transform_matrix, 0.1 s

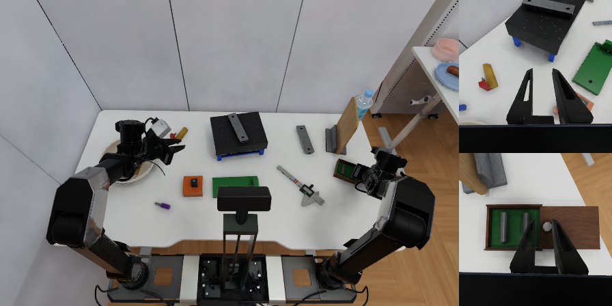R 321 -484 60, 65 -30 -70, -42 -91 0, 23. L 358 181 168, 56 -68 -47, -78 -63 -1, 27. Camera -133 22 853, 56 -1 -83, 0 -100 1
right matrix: 0.633 -0.422 0.649 0.321 -0.295 -0.907 -0.302 -0.484 0.716 0.000 -0.699 0.060; gripper: 0.023
left matrix: 0.289 -0.776 0.560 0.358 -0.366 -0.630 -0.685 0.181 0.884 -0.007 -0.467 0.168; gripper: 0.027

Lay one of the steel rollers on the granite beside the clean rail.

right matrix: 0.635 -0.412 0.653 0.323 -0.288 -0.911 -0.294 -0.472 0.717 -0.001 -0.698 0.059; gripper: 0.022
left matrix: 0.289 -0.776 0.561 0.358 -0.366 -0.630 -0.684 0.181 0.885 -0.008 -0.466 0.168
